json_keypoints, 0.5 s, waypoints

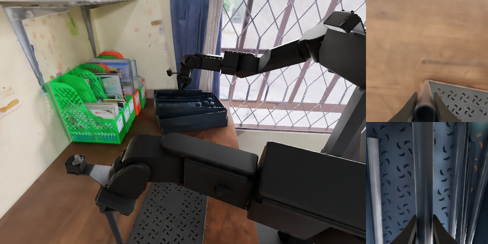R 569 -433 200, 24 13 -96, 35 -94 -4, 16. L 646 374 287, 54 4 -84, 7 -100 0, 17. Camera 462 603 663, 8 -83 -55, -100 -9 0
{"right": {"points": [540.1, -448.9, 315.3, 562.7, -416.1, 200.7, 575.1, -449.5, 199.1]}, "left": {"points": [581.7, 369.5, 387.5, 647.8, 355.7, 286.6, 645.1, 392.4, 286.6]}}

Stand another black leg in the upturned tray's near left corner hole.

{"right": {"points": [534.7, -358.7, 341.1, 560.7, -306.5, 235.7, 563.0, -325.2, 228.9]}, "left": {"points": [578.1, 367.5, 389.1, 645.1, 338.6, 288.2, 640.6, 404.8, 288.1]}}
